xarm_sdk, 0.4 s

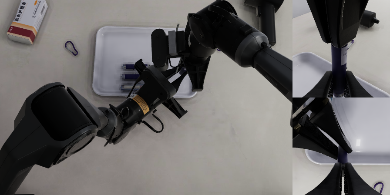R 335 -92 111, 10 6 -99, 99 4 11, 3. L 335 -81 54, 67 -72 -21, -74 -65 -14, 11. Camera -6 11 856, 33 -1 -94, 1 -100 1
right.set_servo_cartesian([335.3, -91.8, 111.0, 173.9, -3.1, 92.6])
right.set_gripper_position(25)
left.set_servo_cartesian([335.3, -81.3, 54.3, -147.1, -75.6, -80.8])
left.set_gripper_position(95)

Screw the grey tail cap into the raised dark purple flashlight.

right.set_servo_cartesian([335.0, -92.2, 112.8, 176.9, -5.9, 60.8])
right.set_gripper_position(0)
left.set_servo_cartesian([335.0, -81.4, 53.8, -145.8, -76.1, -82.3])
left.set_gripper_position(0)
